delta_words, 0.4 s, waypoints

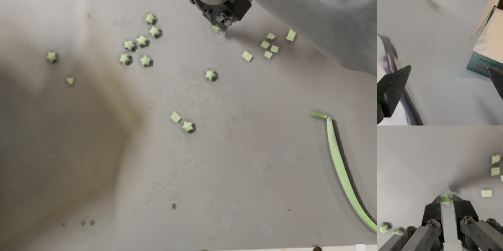R -21 829 331, 1 100 -2, 80 -1 -60, 15. L -774 602 163, 41 59 70, 87 -1 -50, 88. Camera 857, -8 97 22, 100 8 0

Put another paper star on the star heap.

R left 31 up 9 near 5 tipaway 1 ccw 3 close 2
